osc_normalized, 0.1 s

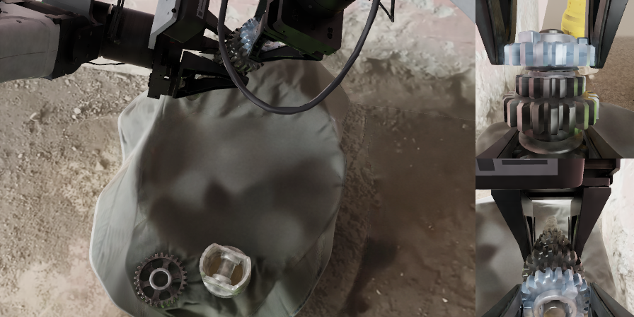R 389 -16 164, 3 53 -85, 100 -9 -2, 45. L 389 9 108, -9 -97 -23, -100 9 3, 39. Camera 25 -15 702, 39 3 -92, 4 -100 -2

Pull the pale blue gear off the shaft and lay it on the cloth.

[-0.006, -0.023, 0.026, 0.000, 0.000, 0.000, 0.27, 0.005, 0.000, -0.006, 0.012, 0.002, 0.005, 1.00]
